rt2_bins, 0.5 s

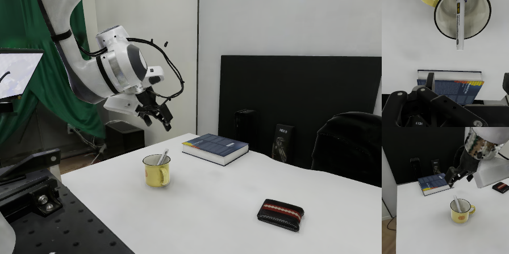R 550 371 200, 48 5 -87, -11 99 0, 88. Camera 46 -265 441, 69 67 -28, 69 -72 0

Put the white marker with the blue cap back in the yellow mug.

0 128 128 128 128 128 128 0
